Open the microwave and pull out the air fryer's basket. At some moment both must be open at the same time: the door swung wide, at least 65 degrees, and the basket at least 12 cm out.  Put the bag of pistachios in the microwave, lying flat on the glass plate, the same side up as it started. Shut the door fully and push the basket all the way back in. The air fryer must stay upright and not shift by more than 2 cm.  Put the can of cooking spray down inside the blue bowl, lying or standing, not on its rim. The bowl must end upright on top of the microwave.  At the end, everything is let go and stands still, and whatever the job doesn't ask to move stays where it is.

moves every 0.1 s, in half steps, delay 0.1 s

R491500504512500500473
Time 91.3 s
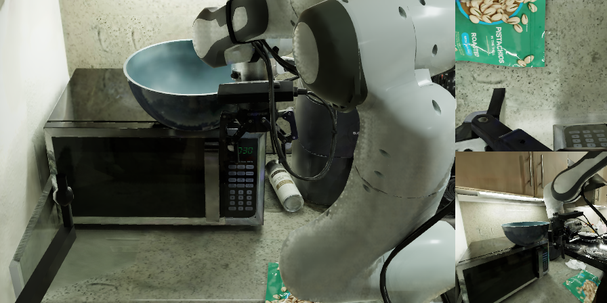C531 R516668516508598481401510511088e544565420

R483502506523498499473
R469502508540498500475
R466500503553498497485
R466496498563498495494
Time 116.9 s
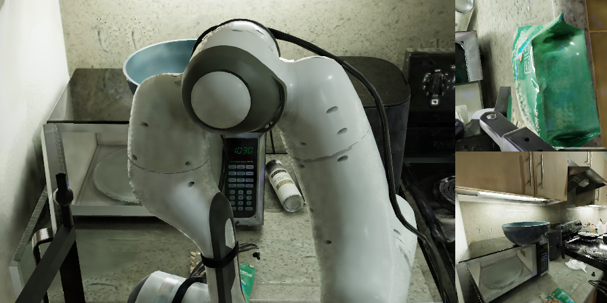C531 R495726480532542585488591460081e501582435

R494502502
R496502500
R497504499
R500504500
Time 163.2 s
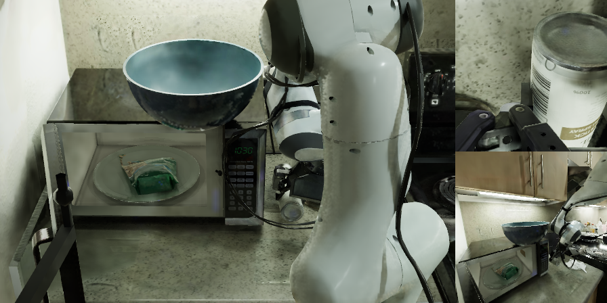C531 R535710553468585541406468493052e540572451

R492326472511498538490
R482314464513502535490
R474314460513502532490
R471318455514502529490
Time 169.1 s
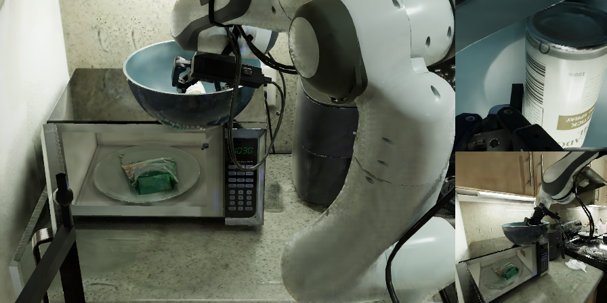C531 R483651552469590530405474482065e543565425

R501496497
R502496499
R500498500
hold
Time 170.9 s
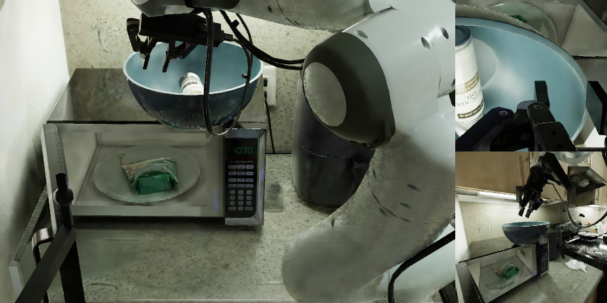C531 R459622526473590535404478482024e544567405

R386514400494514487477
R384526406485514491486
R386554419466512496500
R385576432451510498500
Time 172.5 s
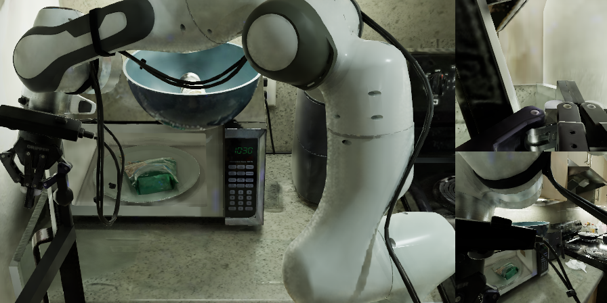C531 R410669485478592469403477500001e525574450

R490490514502506499500
R491492513501506497500
R493496512501506497500
R495500508
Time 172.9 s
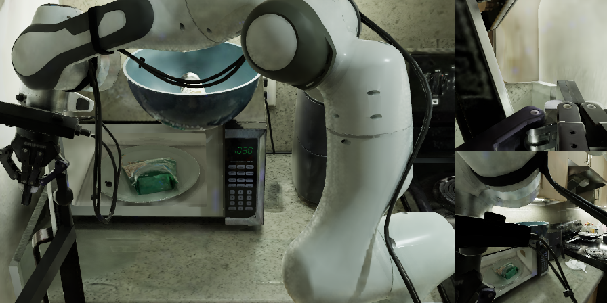C531 R408668486477593470403477502001e525575450

R498502504
hold
hold
hold
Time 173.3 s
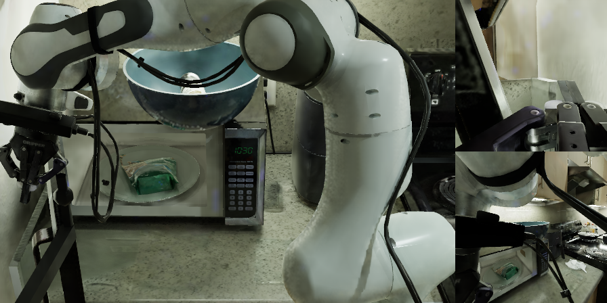C531 R408668487477593470403477504001e524575451

R503498498
R503498498
R503498498
hold
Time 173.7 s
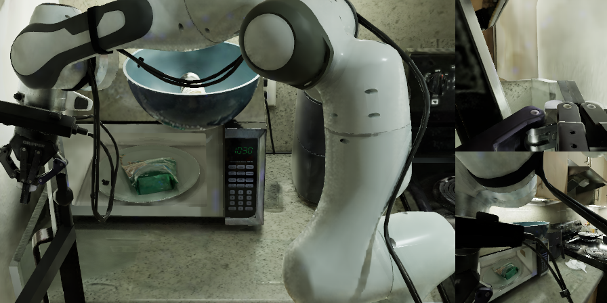C531 R408668487477593470403477504001e524575452

hold
R519502500
R533504500503498498500
R549504502
R562504500508498497500
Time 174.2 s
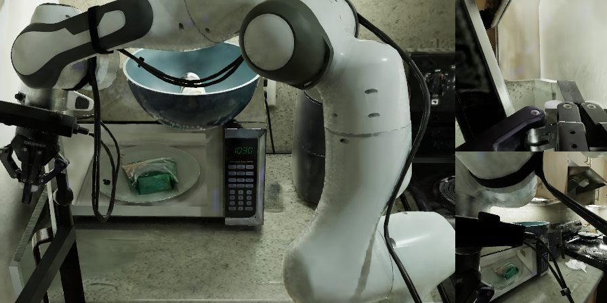C531 R409669487478593469402478504001e525575451

R593504507513494494500
R619502511519494493500
R653502530530500490500
R679502544540508488500
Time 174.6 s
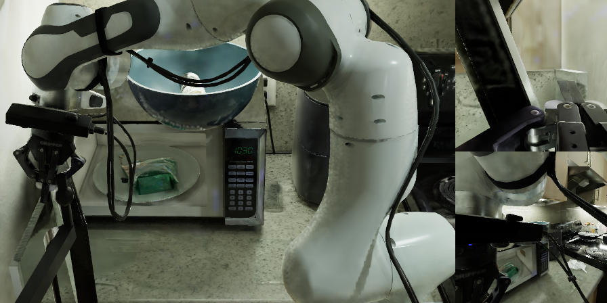C531 R421669490483595476401483501001e529571443

R686502559548524490500
R685504566554536496500
R677506567562540496500
R669508567564542497500
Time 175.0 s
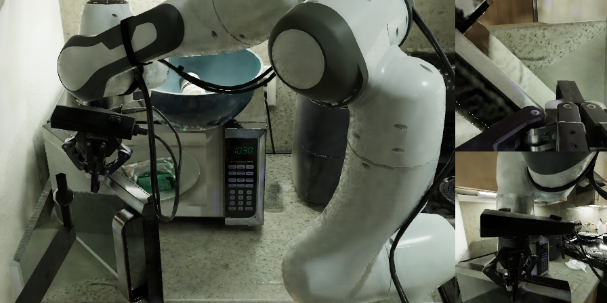C531 R443669500486599498402486511001e535567425

R645508566570534490500
R624508567573526484500
R598508567574520478500e462530375
R581508569575516476500e435538388
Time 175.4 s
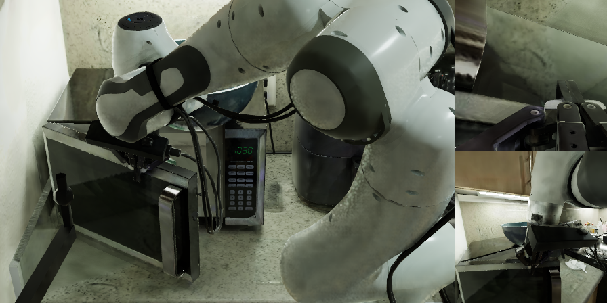C531 R459669511493594532403486521001e536568407

R570512576572518479500
R565518582573520484500
R557534580560530504500
R549550576549536521500
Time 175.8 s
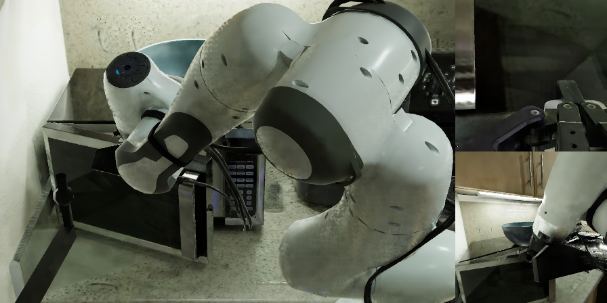C531 R464670520503581559404485525001e527572398

R541560574537540536500
R535564573533540543500
R531558570524534537500
R530550569520526530500
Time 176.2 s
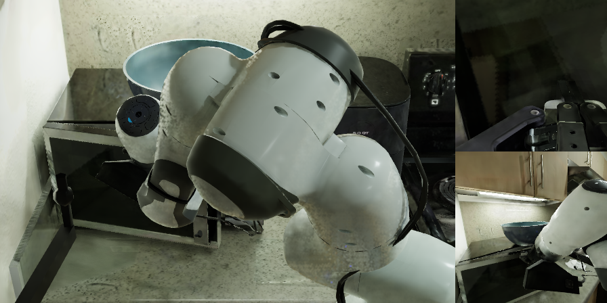C531 R467678529502570571416463539001e510579396

R525534565514516517500
R523522561511508510500
R515512552508504505500
R509508544507502503500
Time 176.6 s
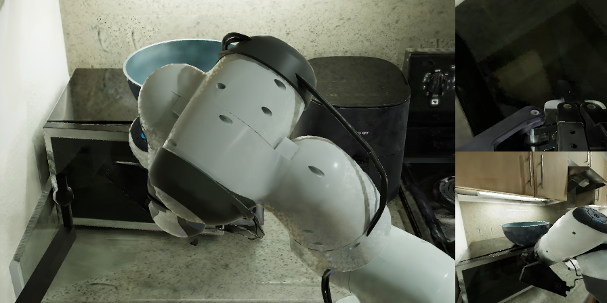C531 R471684538502567574424453544001e500584402

R505508537
R503508534
R505510533
R505510533
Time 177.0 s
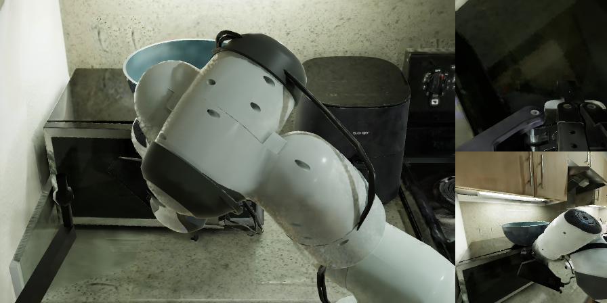C531 R471684542502567574424452545001e498585405

R506508527
R504508521
R503506515
R504506514
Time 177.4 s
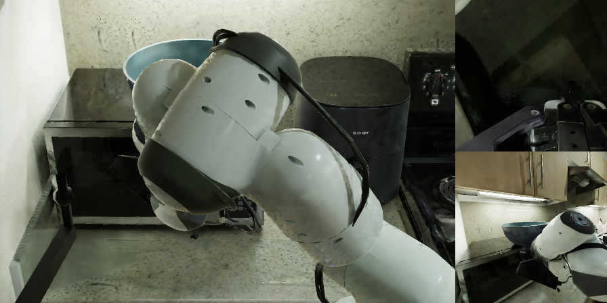C531 R471684544502567574425452545001e497585407

R504506514
R504506514
R507504515
R509500513
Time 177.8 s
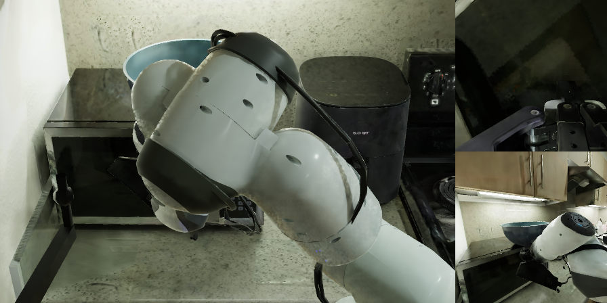C531 R470685544501567575424452544000e497586408

R510496515
R510494515
R510494515
R510494515
R510490482
R509486447
R508482405
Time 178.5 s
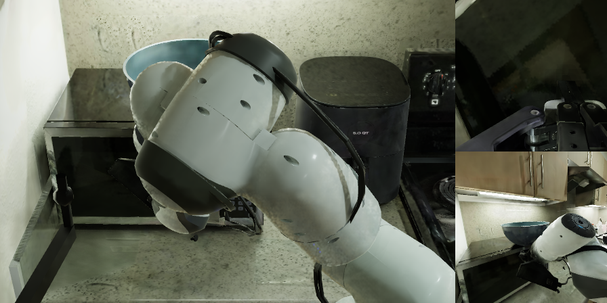C531 R471685543501566575424451543001e498586405

R507482367
R510488358501502497540
R515490364501504497540
R521494408501506497540
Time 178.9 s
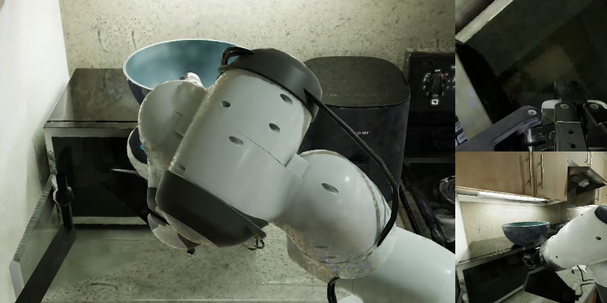C531 R468682528499566576423451541008e503586393

R526498448501506497540
R528502477501506497539
R528506489499506498530
R525508491497506499521
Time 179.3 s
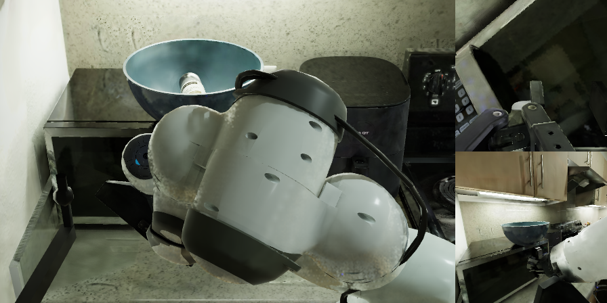C531 R468681520499564577423451540044e509587383

R521508489497506499512
R516508487
R509506487
R503504491
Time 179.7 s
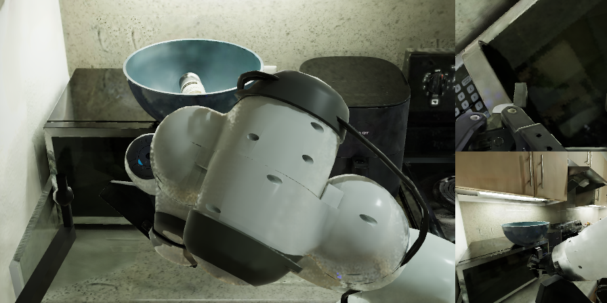C531 R471682519502565576424452543060e509587382

R502502496
hold
hold
hold
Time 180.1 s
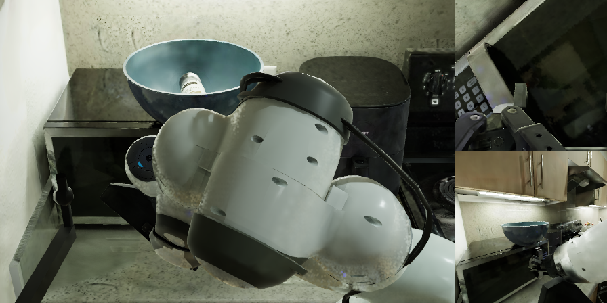C531 R471682518502565576424452543060e510587381

hold
hold
hold
hold
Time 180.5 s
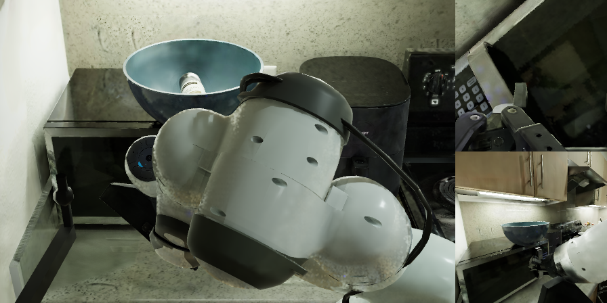C531 R471682519502565576424452543060e510587381

hold
hold
hold
hold
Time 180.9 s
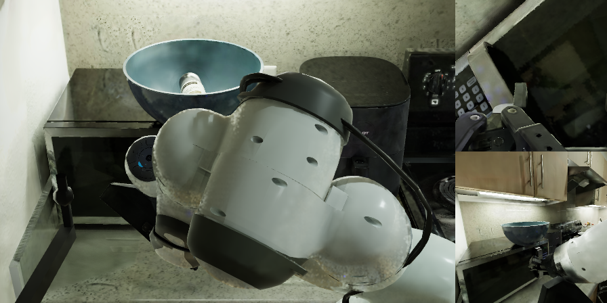C531 R471682519502565576424452543060e510587381

hold
hold
hold
hold
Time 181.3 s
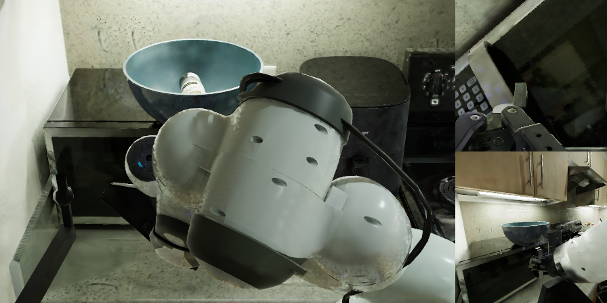C531 R472682519502565576424452543060e510587381

done
